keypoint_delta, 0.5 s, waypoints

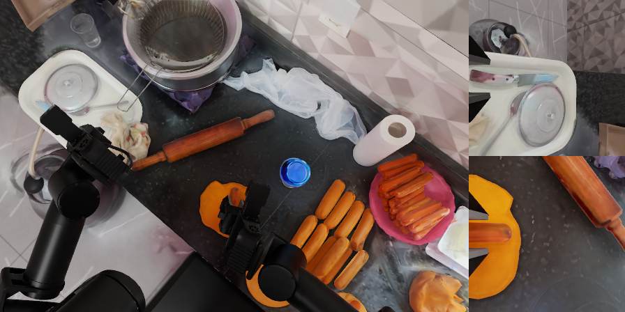R 0 987 133, -10 82 56, 94 27 -23, 31. L -384 898 287, -55 70 45, 63 0 78, 31. Camera 1026, 0 97 26, 100 0 0

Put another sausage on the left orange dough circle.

R498487499496499500504501499 L500500500503500503497500496
